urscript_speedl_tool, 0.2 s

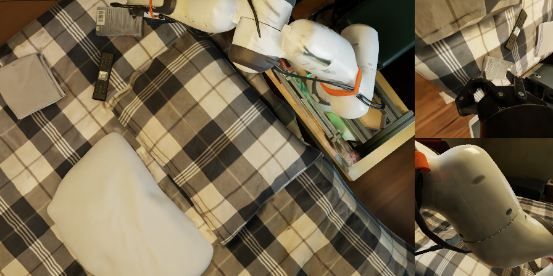R -222 1487 553, -43 89 -12, -86 -45 -25, 62. Camera 1593, 1 100 8, 100 -1 0

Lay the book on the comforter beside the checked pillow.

speedl(in_tool([0.002, 0.000, -0.001, 0.00, 0.00, 0.00]), a=5)
rq_move(75)
